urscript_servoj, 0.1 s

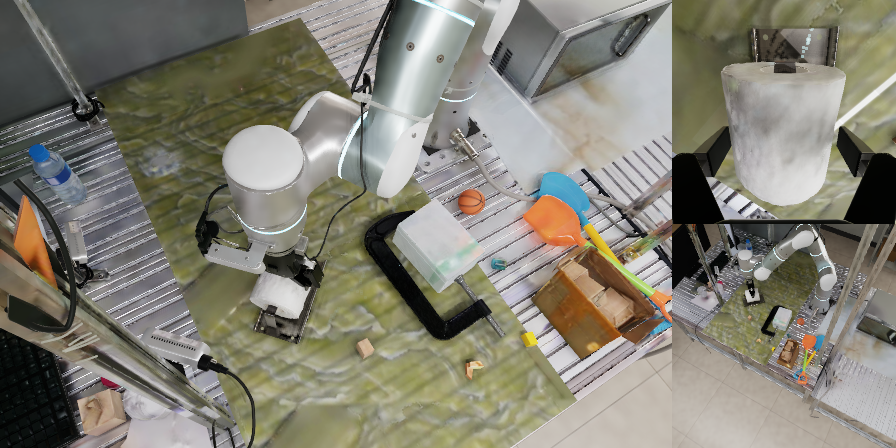R joints 34 -26 -1 112 3 48 -14, 217 -541 92, 1 0 -100, 73 69 0, 93. Camera 536 -654 1003, -37 26 -89, 49 87 5
servoj([0.5883, -0.4542, -0.0258, 1.9602, 0.0452, 0.8415, -0.2530])
rq_move(0)

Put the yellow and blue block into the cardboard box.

servoj([0.5922, -0.3915, -0.0227, 1.9463, 0.0389, 0.7667, -0.2439])
rq_move(11)
